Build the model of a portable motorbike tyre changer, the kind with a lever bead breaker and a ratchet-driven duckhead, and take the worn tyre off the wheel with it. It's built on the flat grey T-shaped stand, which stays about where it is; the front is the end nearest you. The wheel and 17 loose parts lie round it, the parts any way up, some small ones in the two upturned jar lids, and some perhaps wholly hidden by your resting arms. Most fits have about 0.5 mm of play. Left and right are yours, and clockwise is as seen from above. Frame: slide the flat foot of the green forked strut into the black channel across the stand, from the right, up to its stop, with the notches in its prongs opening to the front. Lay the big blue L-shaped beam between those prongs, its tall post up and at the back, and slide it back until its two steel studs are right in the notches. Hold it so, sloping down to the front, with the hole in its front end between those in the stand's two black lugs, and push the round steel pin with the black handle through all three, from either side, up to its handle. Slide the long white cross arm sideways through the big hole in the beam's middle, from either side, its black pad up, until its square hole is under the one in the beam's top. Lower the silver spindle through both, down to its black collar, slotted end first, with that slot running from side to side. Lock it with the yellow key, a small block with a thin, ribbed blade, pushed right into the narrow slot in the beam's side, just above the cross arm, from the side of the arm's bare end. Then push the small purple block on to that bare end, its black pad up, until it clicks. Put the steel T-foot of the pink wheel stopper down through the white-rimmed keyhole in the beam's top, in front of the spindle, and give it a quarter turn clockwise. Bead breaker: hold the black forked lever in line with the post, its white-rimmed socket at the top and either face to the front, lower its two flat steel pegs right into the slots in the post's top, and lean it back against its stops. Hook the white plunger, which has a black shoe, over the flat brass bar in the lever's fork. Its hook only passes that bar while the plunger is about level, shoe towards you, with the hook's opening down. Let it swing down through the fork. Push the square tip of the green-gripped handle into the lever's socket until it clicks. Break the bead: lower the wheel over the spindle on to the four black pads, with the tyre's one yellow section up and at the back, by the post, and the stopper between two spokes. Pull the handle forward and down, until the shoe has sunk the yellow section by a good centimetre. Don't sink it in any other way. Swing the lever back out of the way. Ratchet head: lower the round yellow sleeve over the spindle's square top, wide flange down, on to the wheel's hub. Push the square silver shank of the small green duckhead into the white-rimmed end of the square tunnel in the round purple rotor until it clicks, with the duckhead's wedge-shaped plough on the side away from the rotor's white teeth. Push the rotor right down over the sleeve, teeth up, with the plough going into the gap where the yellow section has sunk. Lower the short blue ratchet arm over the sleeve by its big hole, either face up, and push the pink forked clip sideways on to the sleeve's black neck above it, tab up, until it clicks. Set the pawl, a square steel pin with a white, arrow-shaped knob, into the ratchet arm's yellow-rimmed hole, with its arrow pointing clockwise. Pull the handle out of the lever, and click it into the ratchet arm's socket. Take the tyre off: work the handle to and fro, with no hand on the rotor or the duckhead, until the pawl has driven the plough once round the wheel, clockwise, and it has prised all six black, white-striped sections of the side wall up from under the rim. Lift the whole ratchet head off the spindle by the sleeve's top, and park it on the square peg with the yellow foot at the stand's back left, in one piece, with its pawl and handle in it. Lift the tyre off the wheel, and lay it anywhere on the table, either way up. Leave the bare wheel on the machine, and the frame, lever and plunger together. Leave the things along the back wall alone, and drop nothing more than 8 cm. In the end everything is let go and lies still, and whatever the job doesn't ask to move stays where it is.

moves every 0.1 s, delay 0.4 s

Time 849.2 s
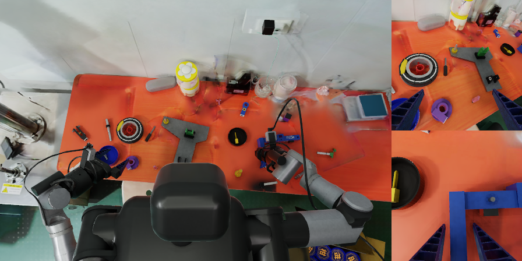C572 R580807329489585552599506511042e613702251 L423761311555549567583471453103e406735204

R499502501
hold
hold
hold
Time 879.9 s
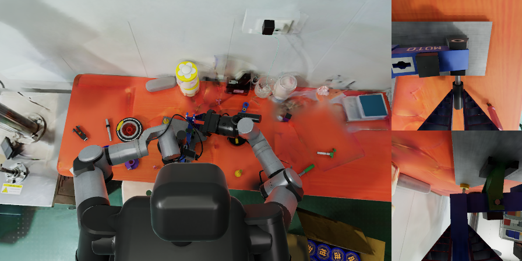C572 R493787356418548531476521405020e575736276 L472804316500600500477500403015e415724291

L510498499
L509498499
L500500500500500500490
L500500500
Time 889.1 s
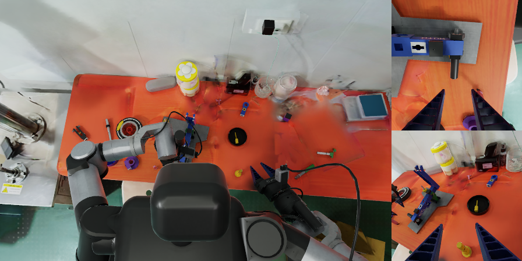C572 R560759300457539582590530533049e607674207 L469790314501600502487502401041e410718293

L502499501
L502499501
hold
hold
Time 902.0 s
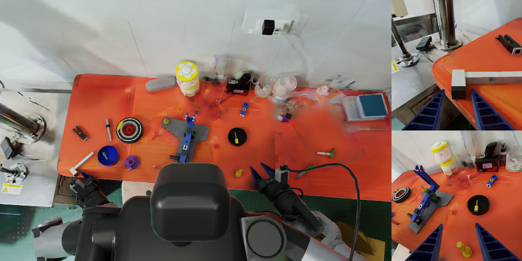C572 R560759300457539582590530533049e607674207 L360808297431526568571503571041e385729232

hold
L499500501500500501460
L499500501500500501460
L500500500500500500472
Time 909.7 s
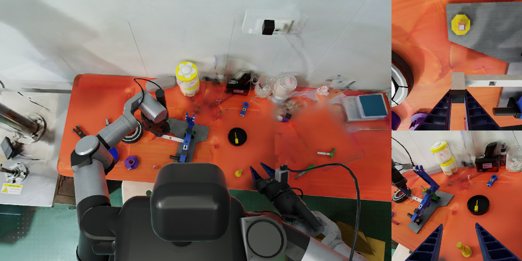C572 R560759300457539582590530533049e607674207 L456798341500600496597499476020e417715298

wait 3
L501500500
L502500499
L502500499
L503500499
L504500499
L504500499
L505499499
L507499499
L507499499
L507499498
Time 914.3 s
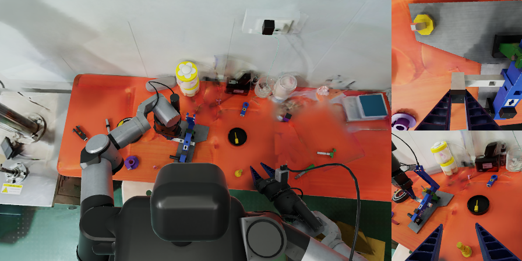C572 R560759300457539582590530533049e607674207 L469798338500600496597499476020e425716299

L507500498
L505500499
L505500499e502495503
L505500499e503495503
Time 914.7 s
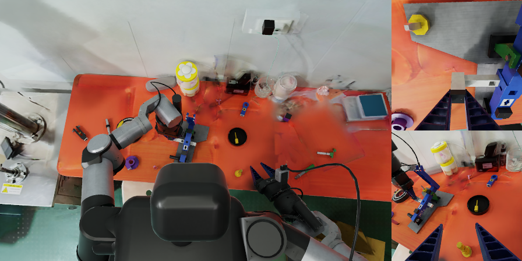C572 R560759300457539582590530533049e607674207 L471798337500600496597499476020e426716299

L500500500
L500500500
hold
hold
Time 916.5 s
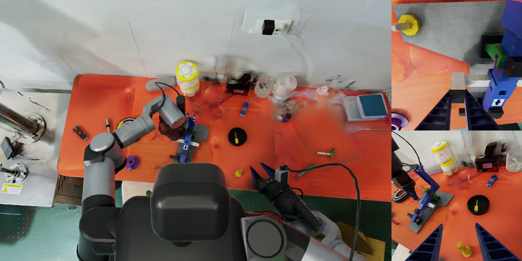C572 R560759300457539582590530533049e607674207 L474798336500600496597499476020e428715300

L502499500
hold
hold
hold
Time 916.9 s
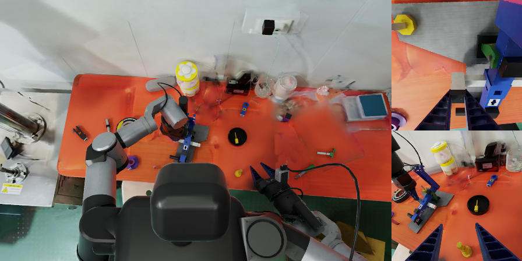C572 R560759300457539582590530533049e607674207 L476798336499600496597500476020e430715301

hold
L501499500
hold
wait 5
L501500500
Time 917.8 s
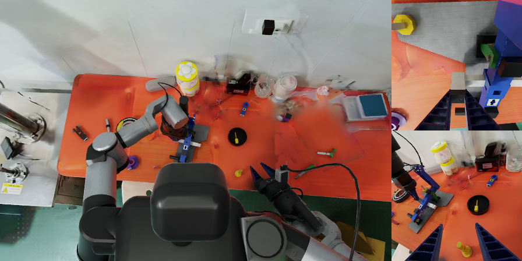C572 R560759300457539582590530533049e607674207 L476798336499600495597500476020e430715301

L501500500
hold
hold
hold
hold
L501500500500500500514
L501500500500500500513
L500500500500500500511
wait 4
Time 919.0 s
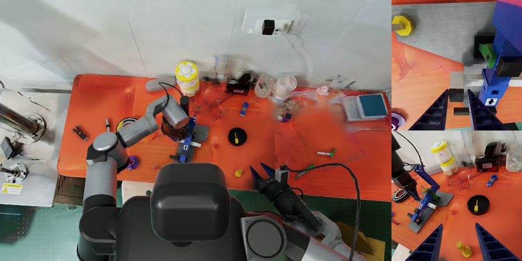C572 R560759300457539582590530533049e607674207 L477797336499600496597500475031e430715301

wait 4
L500486500500500500505
L500471501500500500505
L491463507504497500500
L480464509507494500500
L467467510509491500500
L462469510510488500500
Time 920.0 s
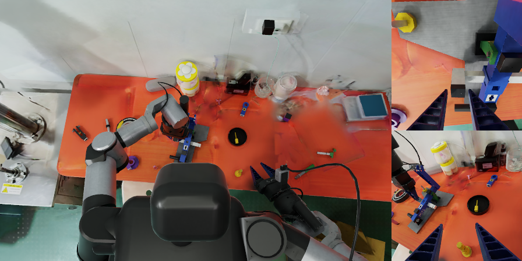C572 R560759300457539582590530533049e607674207 L476794336498600495597500476034e428714301

L477483506506493500500e473486496
L496495501e492491500
hold
hold
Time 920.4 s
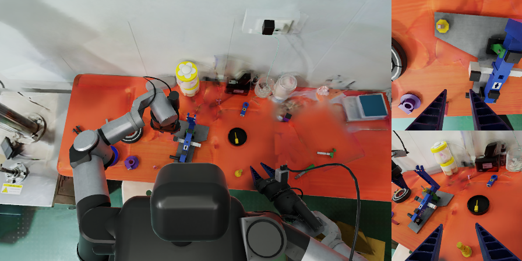C572 R560759300457539582590530533049e607674207 L466780339498600505599503488035e418708301

hold
hold
hold
hold
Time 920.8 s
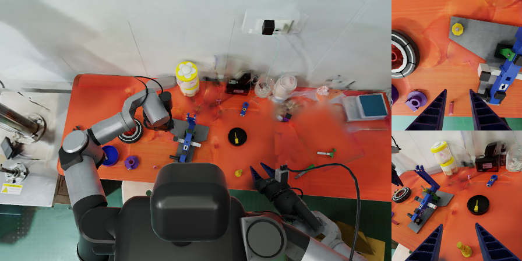C572 R560759300457539582590530533049e607674207 L462777340498600508600503492035e411706299

L492505508501498498500e494503496
L467520528504491494500e478512485
L423538546509482492500e460521471
L376549548512478496500e450522458
L344548533513479504500e452517453
L402527511507487505500e474508472
L415518498505490506500e480504476
L429511500506494505500e484503479
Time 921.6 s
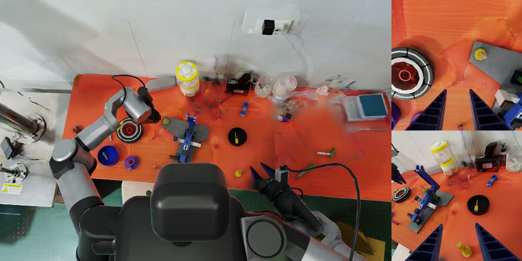C572 R560759300457539582590530533049e607674207 L441787355504598519600494506035e402710292

L446510493502494505500e489501486
L492503498
hold
hold
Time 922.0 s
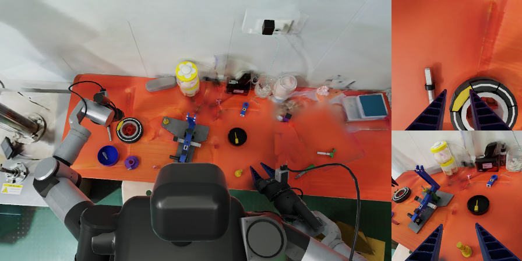C572 R560759300457539582590530533049e607674207 L404796361496595531598497521035e390713281

L498501499
L499501499
hold
hold
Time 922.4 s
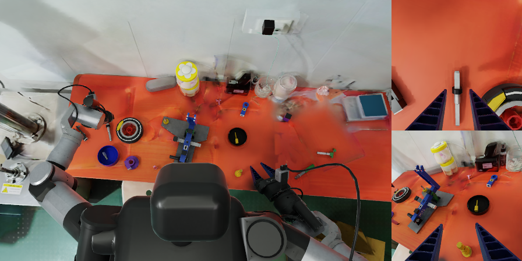C572 R560759300457539582590530533049e607674207 L391798359490594533597501526035e387714277

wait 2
L499510501
L498518503
L499518503499501501500
L499509503
L500506504
L500507505
L500508505
L500504503
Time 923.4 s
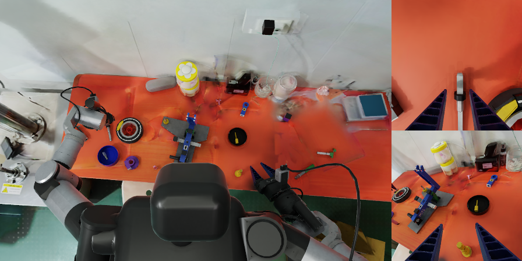C572 R560759300457539582590530533049e607674207 L390805360489594532597502525035e390716278

L501503502
L501504503
L501505504
L501504504
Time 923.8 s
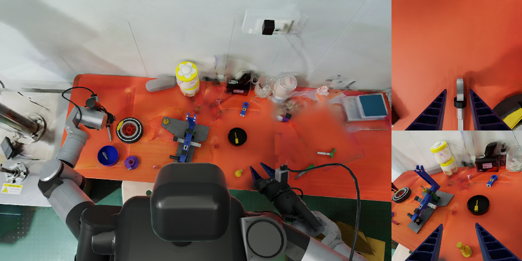C572 R560759300457539582590530533049e607674207 L389808361489594532597503525035e392718280

L501504504
L501502503
L502500502
L502500501
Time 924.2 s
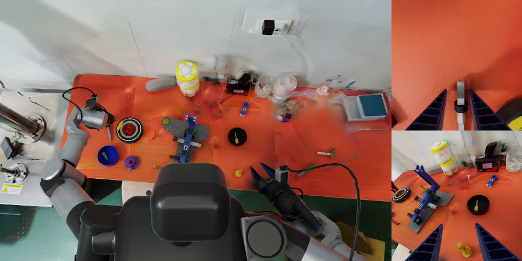C572 R560759300457539582590530533049e607674207 L389810361489594532597503525035e393718281

L502500501
L502500501
L502500501
L502500501
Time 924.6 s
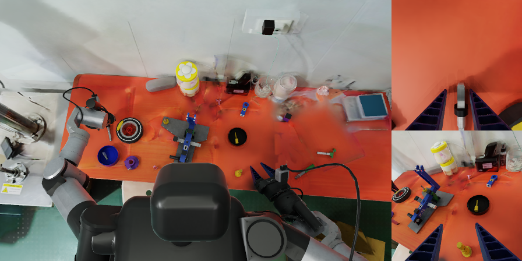C572 R560759300457539582590530533049e607674207 L389810362489594532597503525035e394719281

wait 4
L500500500500500500464
L500500500500500500464
L499500500500500500478
L499500500500500500491
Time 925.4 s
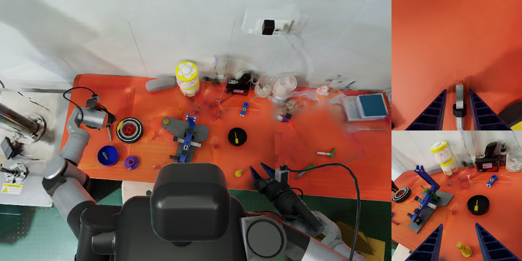C572 R560759300457539582590530533049e607674207 L389810362489594532597502525035e395719281

L499500500500499500491
L500500500500500500491
hold
hold
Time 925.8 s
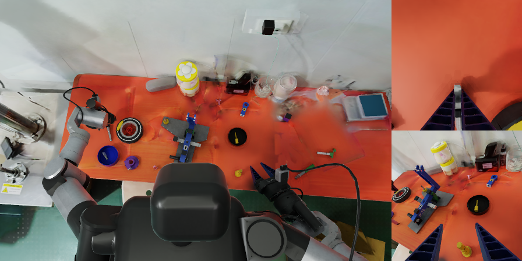C572 R560759300457539582590530533049e607674207 L389810362489594532597502525010e395719281

hold
hold
L500488500
L500477500
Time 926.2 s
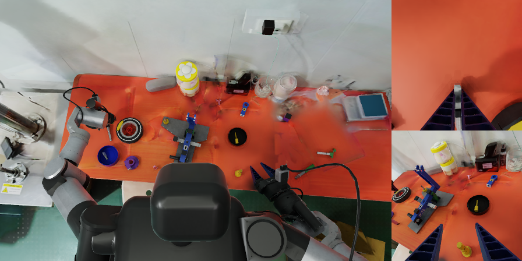C572 R560759300457539582590530533049e607674207 L389810362489594532597502525010e394718281

L514468500503502498491
L529467497505504495491
L541468495506506494491
L545468493506507494491
L542473494505507494491
L535479495505506495491
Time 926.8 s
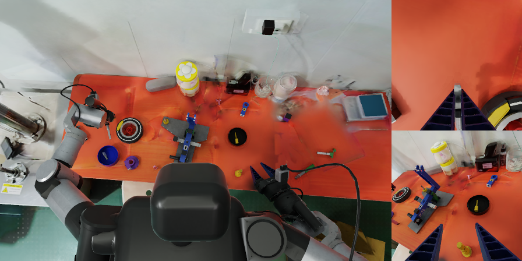C572 R560759300457539582590530533049e607674207 L393801362492594534597500524010e390715279

L531482495505505496491
L519489496503503497491
L520489497503503497491
L527486496504504496491
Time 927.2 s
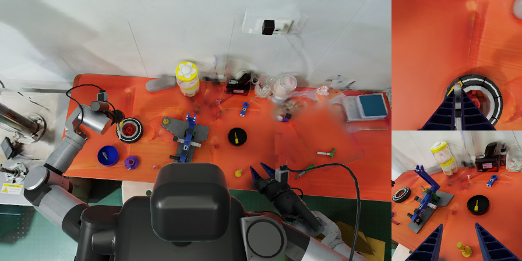C572 R560759300457539582590530533049e607674207 L410789360503591542598490516010e384712273

L534483496505505495491
L519489497503503498491
L520490496503503498491
L527487496504504496491
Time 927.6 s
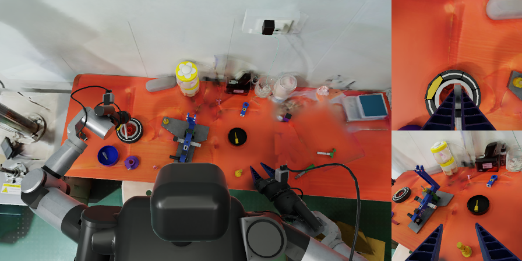C572 R560759300457539582590530533049e607674207 L420784359510588546598484510010e383712271

L534485495505505495491
L522491497503503497491
L523492496503504497491
L529488496504505496491
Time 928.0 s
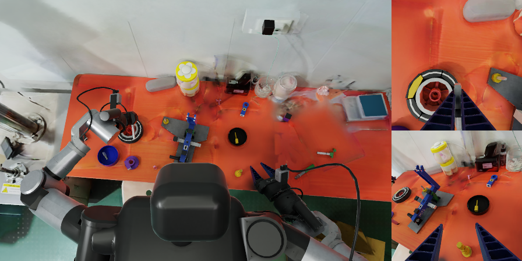C572 R560759300457539582590530533049e607674207 L430779357516585550598479504010e382713270

L536486494505505494491
L522491497503503496491
L522492496503503497491
L529488495504504496491
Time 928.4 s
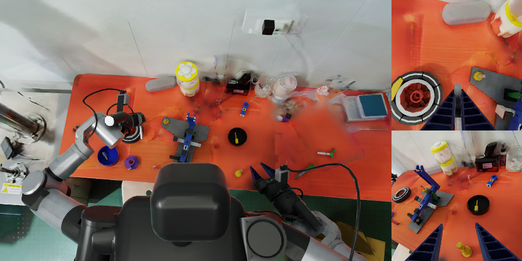C572 R560759300457539582590530533049e607674207 L441775356523581554597474498010e383714270

L536486493504506495491
L522492496503504497491
L523491497503503497491
L530489496504504496491
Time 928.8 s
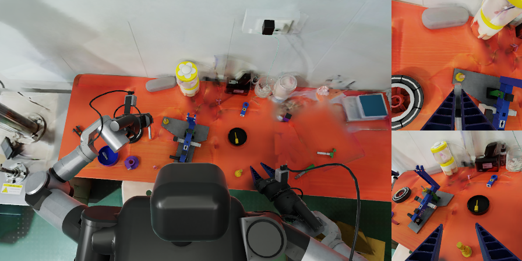C572 R560759300457539582590530533049e607674207 L451770355530576557595469492010e384716270

L536486494505506495491
L522491496503503497491
L523491496503503496491
L530489496505505495491
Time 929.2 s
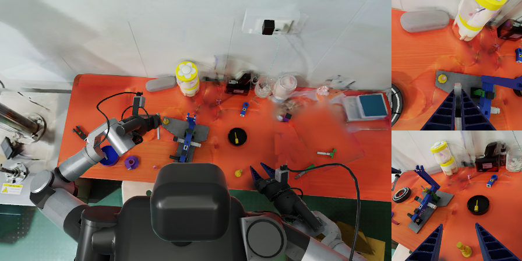C572 R560759300457539582590530533049e607674207 L462766354537572559592465485010e387719271

L536487494505506495491
L522492496503503497491
L523491496503503497491
L530490495504504496491
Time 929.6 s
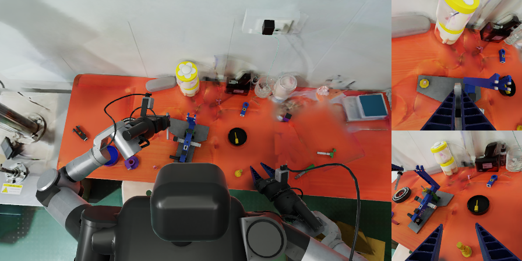C572 R560759300457539582590530533049e607674207 L473762352544566561589461478010e390722273

L537488493505506495491
L522492496503504497491
L522492496503503497491
L530490496505504495491
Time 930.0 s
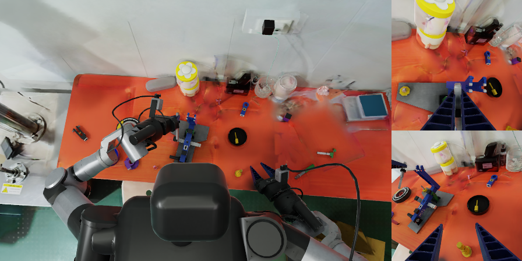C572 R560759300457539582590530533049e607674207 L482759351550561562586458472010e393725274

L537489493505506494491
L521494496503503497491
L522494497503503497491
L530493496504504496491
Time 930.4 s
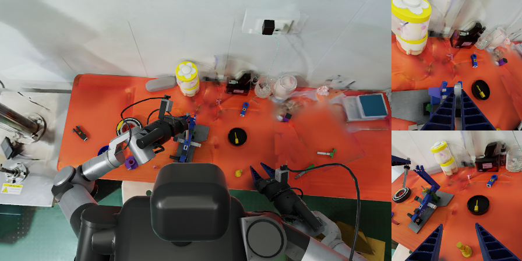C572 R560759300457539582590530533049e607674207 L495754349558553562581455463010e399729276

L536492494505505495491
L521495496503503497491
L522497496503504497491
L530496496504505496491
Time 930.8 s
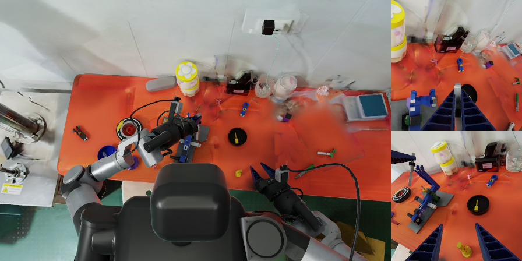C572 R560759300457539582590530533049e607674207 L507751348564546561576452456010e405732277

L534497494504505495491
L522498497503503497491
L518500497502502498491
L518499498503502498491
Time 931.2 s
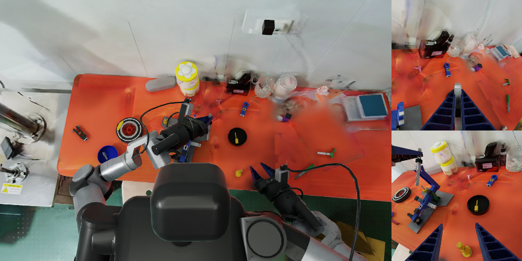C572 R560759300457539582590530533049e607674207 L518749346570539560571451449010e411736277

L518500497503503498491
L513500498502502498491
L511500498501502498491
L509500498
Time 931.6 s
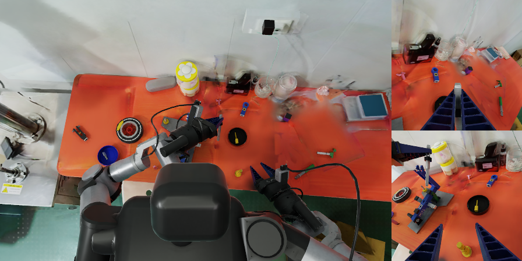C572 R560759300457539582590530533049e607674207 L528748345574533558566450444010e417738278

L507500499501501500491
L507499499
L506500499501501499491
L506500499
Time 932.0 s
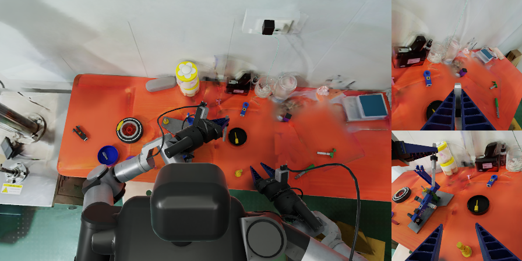C572 R560759300457539582590530533049e607674207 L533748344577529557563450441010e421739277

L506500499501501499491
L504500499
hold
hold
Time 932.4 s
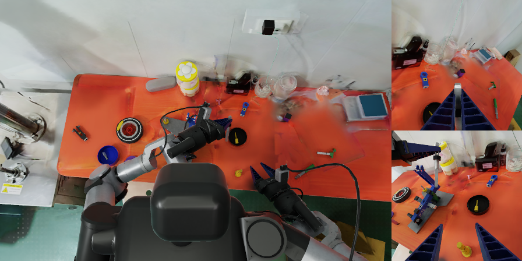C572 R560759300457539582590530533049e607674207 L536748344578528556562450440010e422740278

hold
hold
R503499502501501500500e499503497
R510498506505503500500e495511490
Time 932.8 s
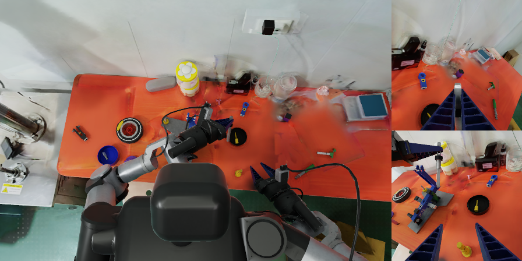C572 R560759300457539582590530533049e607675207 L537748344578527556561450439010e423740278

R518497512509506500500e490524481
R522499515512509502500e485537476
R517501516515509504500e480550476
R506507516515508507500e475561480
R491511517515506510500e470567488
R473514519514503512500e466570498
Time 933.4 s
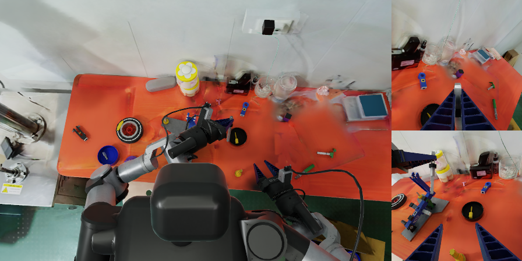C572 R565758303462531587591527530049e604682202 L537748343578527556561450439010e423740278

R456515521512499514500e464568507
R445511522510496515500e464560515
R442506521509495513500e468549519
R449502517507495510500e474536518
